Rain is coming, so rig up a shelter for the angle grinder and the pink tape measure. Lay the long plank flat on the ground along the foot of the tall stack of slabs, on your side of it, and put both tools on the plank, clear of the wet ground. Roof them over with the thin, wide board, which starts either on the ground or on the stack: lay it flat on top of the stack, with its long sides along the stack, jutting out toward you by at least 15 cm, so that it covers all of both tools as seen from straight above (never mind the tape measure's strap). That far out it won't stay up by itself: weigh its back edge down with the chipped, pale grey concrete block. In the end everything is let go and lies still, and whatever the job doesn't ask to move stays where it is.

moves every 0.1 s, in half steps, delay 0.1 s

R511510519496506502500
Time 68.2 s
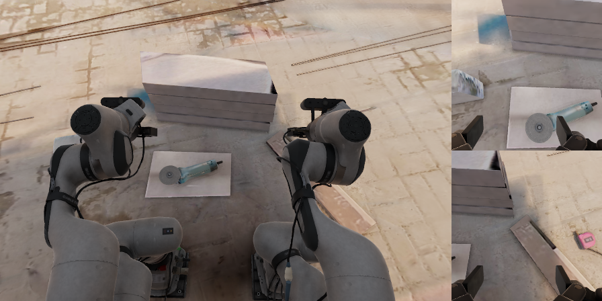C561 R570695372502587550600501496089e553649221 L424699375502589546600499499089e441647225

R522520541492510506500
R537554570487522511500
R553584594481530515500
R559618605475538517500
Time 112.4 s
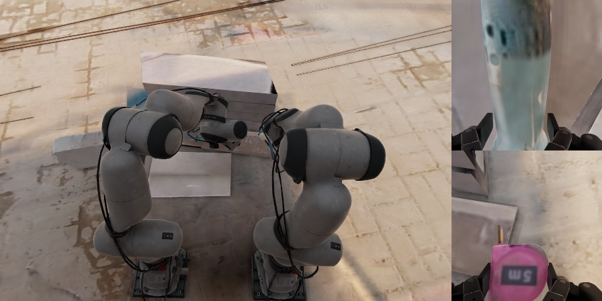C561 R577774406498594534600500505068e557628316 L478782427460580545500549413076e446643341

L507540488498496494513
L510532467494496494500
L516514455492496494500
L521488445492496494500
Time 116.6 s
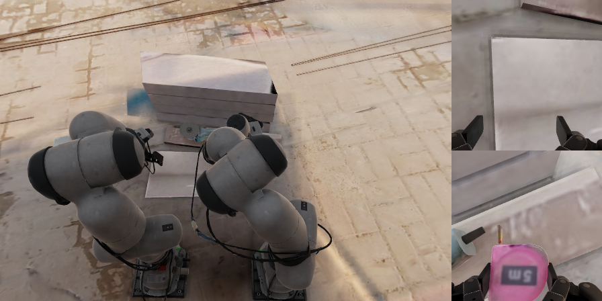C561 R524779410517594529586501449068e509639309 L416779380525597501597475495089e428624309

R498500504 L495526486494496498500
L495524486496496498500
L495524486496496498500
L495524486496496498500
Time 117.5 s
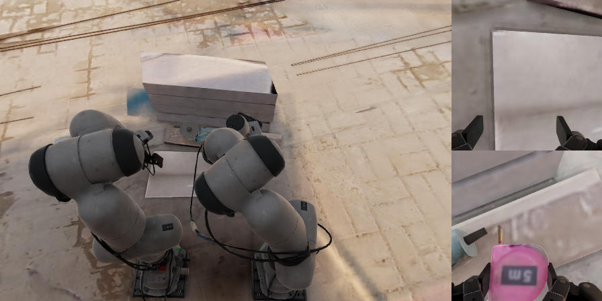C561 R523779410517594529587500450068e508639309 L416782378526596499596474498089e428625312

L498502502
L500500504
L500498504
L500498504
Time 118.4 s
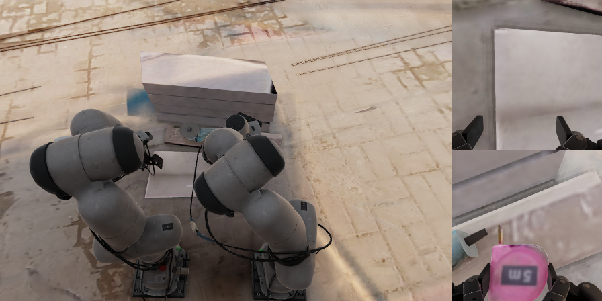C561 R523779411517594530587500450068e507639310 L415782378526597499597474498089e427625313

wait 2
R494512500
R490524502498498500490
R486532503
R484538507
R491532510
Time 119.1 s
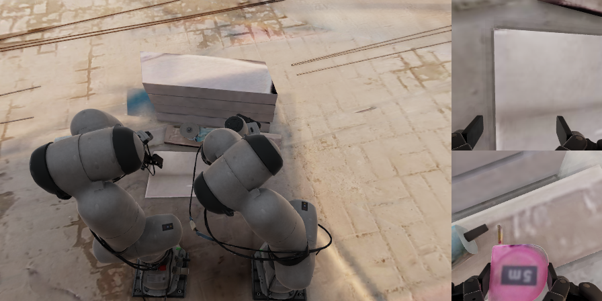C561 R522782410517594529587500451068e507641311 L415782378526597499597474498089e427625313

R494526510
R496522510
R496518508
R496514506
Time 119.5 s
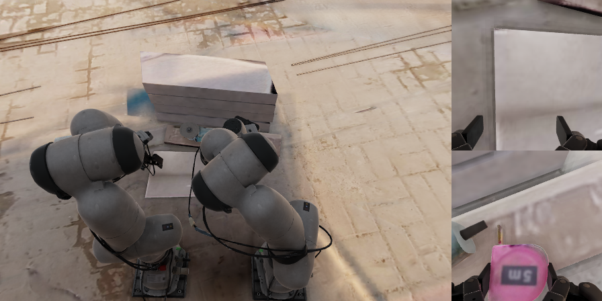C561 R521786410517594529587499451068e505643313 L415782378526597499597474498089e427625313

R496510506
R496506506
R496504506
R496504506
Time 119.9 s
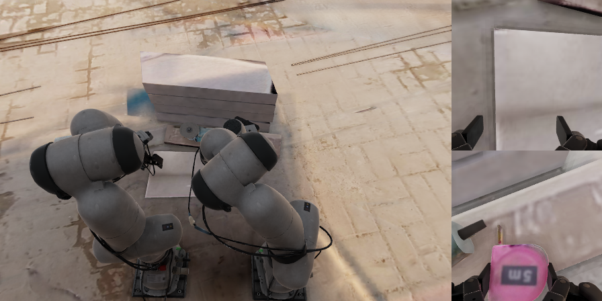C561 R521786411517594529587499451068e505643314 L415782378526597499597474498089e427625313

R498504506
R498504504
R498504504
R498504504
R498502504500498502514
R498502504500498502512
R498502504500498502512
R498502502500500502506
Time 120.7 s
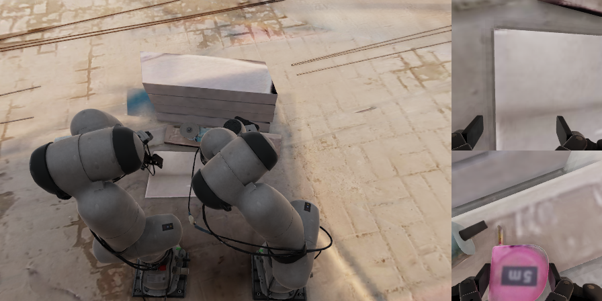C561 R521786411517594530587500451080e505643314 L415782379526597499597474498089e427625313

R489486485
R480470469
R471448449
R466434428
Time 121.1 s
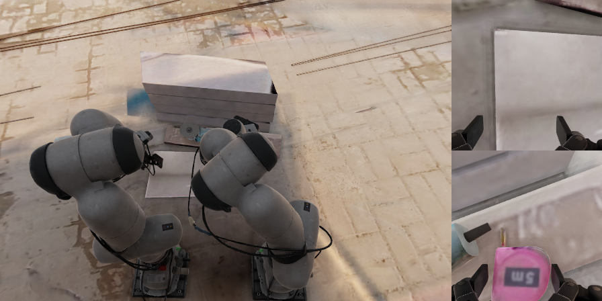C561 R520784412517593532588500452080e505642312 L415782379526597500597474497089e427625313

R468410419485490513500
R472394419475480521500
R470424411468468536500
R461464396460460548500
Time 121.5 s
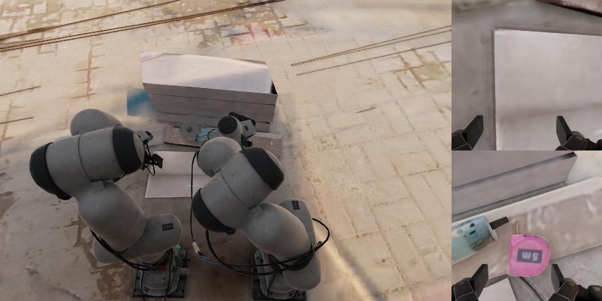C561 R516767407513594532591501459080e512634300 L415782379526597499597474497089e427625313

R448518376459454552500
R451526396468464544500
R443532403474464543500
R450520428481474531500
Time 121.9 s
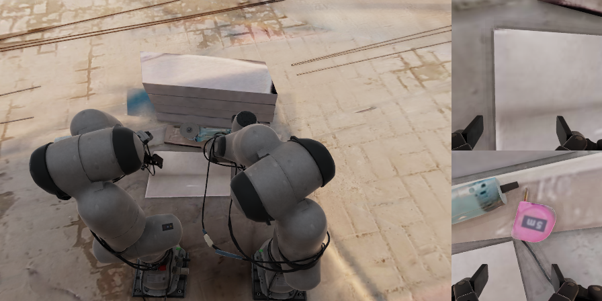C561 R511770394490598517596514475080e530626302 L415782378526597499597474497089e427625313

R448532424483472531500
R448540420485470531500
R452544420485470531500
R461544430487472527500
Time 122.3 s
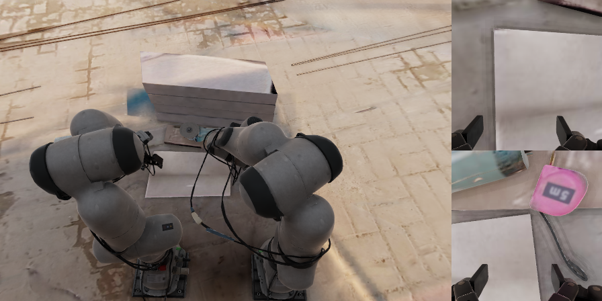C561 R503775384473596509595528488080e533626304 L415782378526597499597474497089e427625312

R473536445491478520500
R480528457493482514500
R487518471494488510500
R489512481494494506500
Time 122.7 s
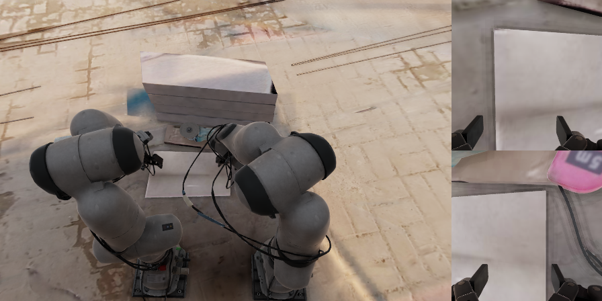C561 R500779378465593504593536496080e531627305 L415782378526597499597474497089e427625312

R493506486494496504500
R495504488494498502500
R496504490494498502500
R496504490494500502500
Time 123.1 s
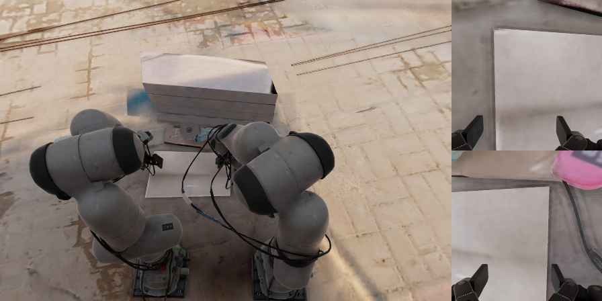C561 R500780378464593504593536497080e530627305 L415782378526597499597474498089e427625312

R496504490494500502500
R496504490494500502500
R496504490494500502500
R496504490494500502500
R498504492
R500502496
hold
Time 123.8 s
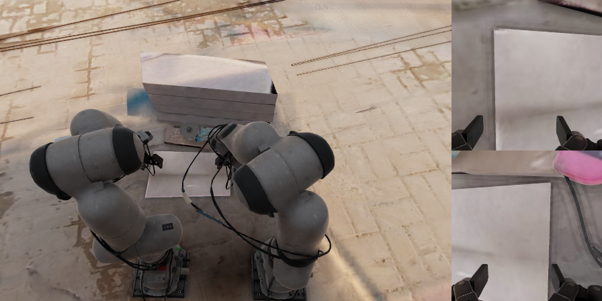C561 R499780377463593502593537496080e530627305 L415782378526597499597474498089e427625312

hold
hold
R494518500498500500509 L502516500
R490534500498500500509 L504532500
R488548501500500498507 L504548500
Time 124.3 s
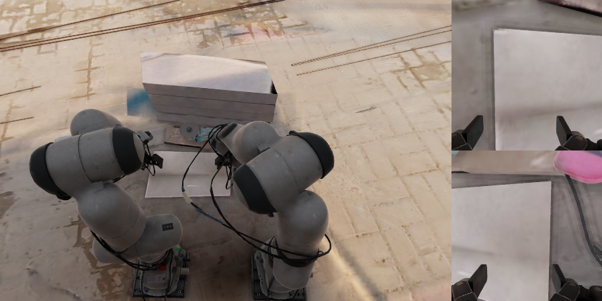C561 R498781376462592501592538496089e528628306 L416782378526597500597474499089e427626314

R490556502 L502560500
R492550504 L498556502
R494540508 L496550502
R496528510 L496538506500506500500
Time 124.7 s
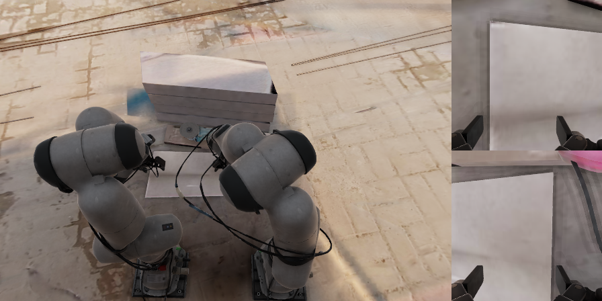C561 R497788376463593500593537496089e521631309 L417788377526597499597474500089e427627317

R496518510 L496528510500506500500
R496512508 L497524512502506500500
R496510506 L497522514
R494510506 L499522512
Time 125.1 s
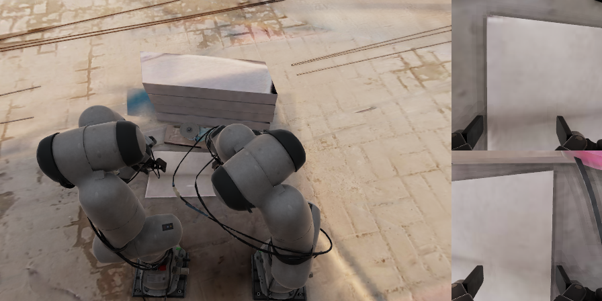C561 R496790376464593500593536496089e518633310 L418790377526597499597474500089e427628320

R494510506 L498524510
R496506506 L496522510
R498504506 L494518510
R500502504 L493516510
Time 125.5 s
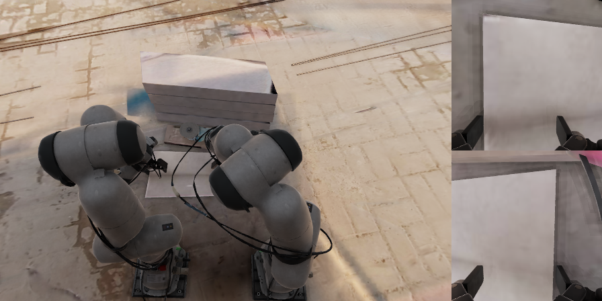C561 R495791376464593500593536496089e517634311 L419791377526597499597474500089e427629321

R500500504 L491514512
L491514512
R502500504 L491514510
R502500504 L493514510
R500500504 L493514510
L493514510
L493514510
L493514510
L492514508
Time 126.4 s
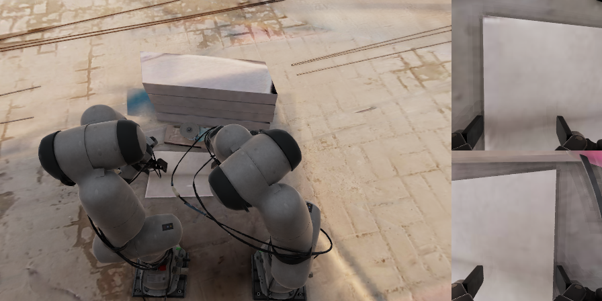C561 R495792376463593500593537496089e516635311 L418792378526597499597474499089e426629322

L494512506
L496508502
hold
hold
